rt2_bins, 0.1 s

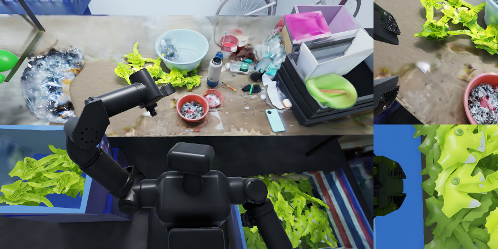R -68 -349 -323, 0 16 -99, -100 -3 -1, 0. L 460 213 217, 45 19 -87, -73 -48 -48, 59. Camera -143 39 1073, 49 -3 -87, -3 -100 2

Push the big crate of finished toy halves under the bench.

0 128 116 127 122 128 128 254 128 128 128 128 128 128 74
